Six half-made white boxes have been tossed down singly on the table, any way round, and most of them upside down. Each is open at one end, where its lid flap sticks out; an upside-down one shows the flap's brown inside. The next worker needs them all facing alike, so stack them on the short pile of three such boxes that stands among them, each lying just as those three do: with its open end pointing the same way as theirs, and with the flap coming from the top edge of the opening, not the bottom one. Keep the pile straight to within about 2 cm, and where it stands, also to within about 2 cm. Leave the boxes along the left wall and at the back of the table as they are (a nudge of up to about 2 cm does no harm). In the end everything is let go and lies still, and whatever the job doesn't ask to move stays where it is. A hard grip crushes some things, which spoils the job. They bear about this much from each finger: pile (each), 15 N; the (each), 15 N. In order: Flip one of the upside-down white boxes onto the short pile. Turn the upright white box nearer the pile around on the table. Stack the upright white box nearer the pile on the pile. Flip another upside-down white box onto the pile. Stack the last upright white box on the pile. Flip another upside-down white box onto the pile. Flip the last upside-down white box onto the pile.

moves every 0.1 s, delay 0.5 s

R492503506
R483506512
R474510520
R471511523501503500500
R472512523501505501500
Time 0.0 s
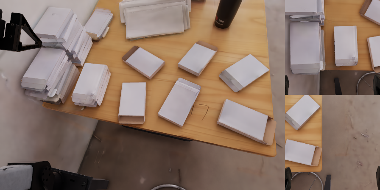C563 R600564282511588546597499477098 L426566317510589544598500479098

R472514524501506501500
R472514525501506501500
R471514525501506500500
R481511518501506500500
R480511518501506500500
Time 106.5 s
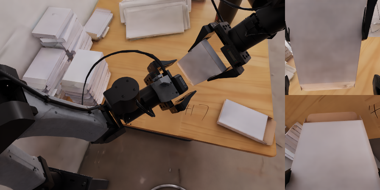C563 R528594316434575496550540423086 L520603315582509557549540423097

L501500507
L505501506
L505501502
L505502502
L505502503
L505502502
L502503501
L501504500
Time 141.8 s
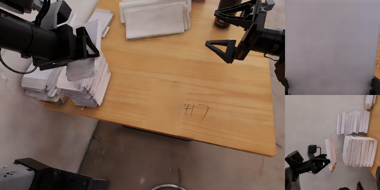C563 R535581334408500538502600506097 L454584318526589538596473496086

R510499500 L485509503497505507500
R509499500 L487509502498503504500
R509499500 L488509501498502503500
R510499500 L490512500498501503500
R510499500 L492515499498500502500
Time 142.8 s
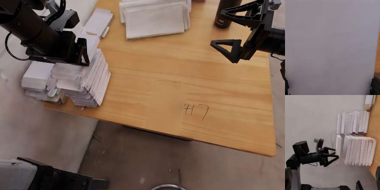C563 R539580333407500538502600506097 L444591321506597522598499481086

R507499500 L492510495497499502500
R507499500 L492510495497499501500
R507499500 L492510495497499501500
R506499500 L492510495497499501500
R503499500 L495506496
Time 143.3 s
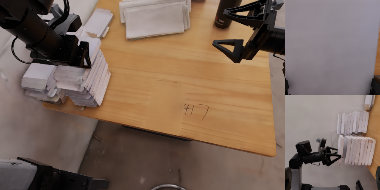C563 R540580333407500538502600506097 L444594322505597522598499481086

L497503498
L498501499
hold
hold
hold
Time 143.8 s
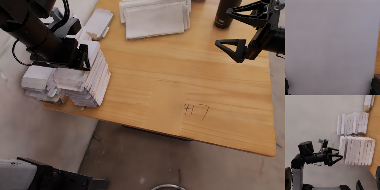C563 R542580333408500538502600505097 L442596321504598519598499482086

hold
L500499500500500500513
L500498500500500500513
L501498500500500500507
L500499500
hold
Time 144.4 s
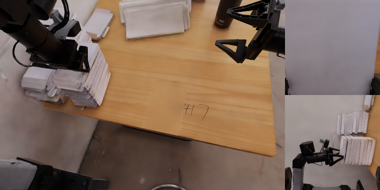C563 R542580333408500538502600505097 L442597320504598519598500482086

hold
L500497500
L501495500
L501490500
L501484501
L502478504
L502476505
L502473505
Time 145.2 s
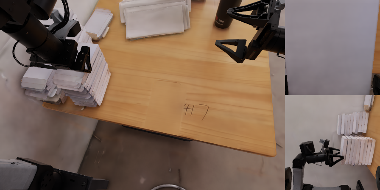C563 R542580333408500538502600505097 L441597320504598518598500482097

L502473505
L502474505503500499500
L502477504505500499500
L501480499508500498500
L500480495511501497500
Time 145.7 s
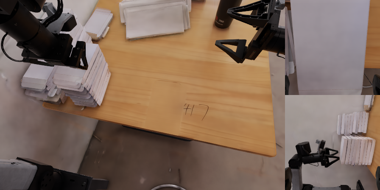C563 R542580333408500538502600505097 L441590319504598518598500482097

L499481491513501497500
L498487488511501497500
L499494489507501498500
L499497491504501499500
L500499492
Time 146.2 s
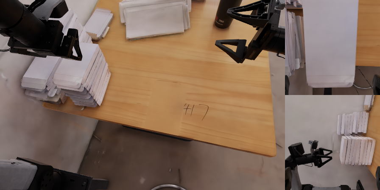C563 R542580333408500538502600505097 L441580319505597524598499482097

L500499493
L501501496
L501502497
L501503498
L501503498
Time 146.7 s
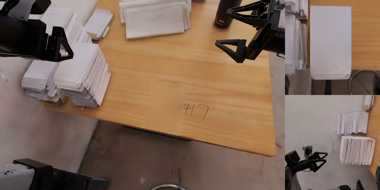C563 R542580333408500538502600505097 L440574315509592538598498481097

L501503498
L502503498
L502503499
L501503499
L501503499
L501502499
hold
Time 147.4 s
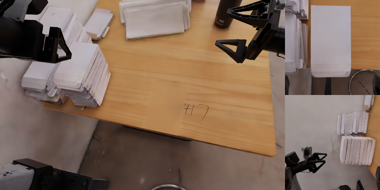C563 R542580333408500538502600505097 L440573314509591539598498481097

hold
hold
hold
hold
hold
hold
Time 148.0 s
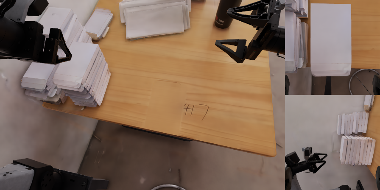C563 R542580333408500538502600505097 L440574313509592539598498481097

hold
hold
hold
hold
hold
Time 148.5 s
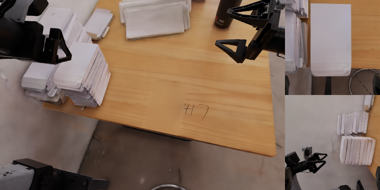C563 R542580333408500538502600505097 L440574313509592539598498481097

hold
hold
hold
hold
hold
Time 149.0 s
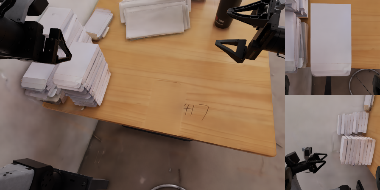C563 R542580333408500538502600505097 L440574313509592539598498481097

done
